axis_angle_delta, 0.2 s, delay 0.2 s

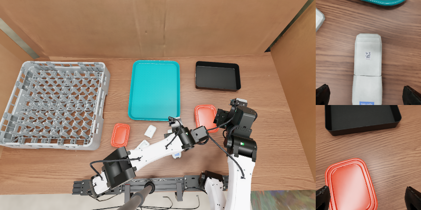R 286 -341 234, 68 -22 -70, -29 -96 2, 69. L 214 -116 102, 30 9 -95, 17 -98 -3, 71. Camera 54 -33 945, 37 0 -93, -4 -100 -1

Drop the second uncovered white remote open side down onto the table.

right position: 0.0 0.0 0.0; rotation: -0.60 0.17 0.79 0.1; gripper: 7.0
left position: 1.1 0.3 -3.7; rotation: 0.06 0.54 -0.84 0.6; gripper: 7.2
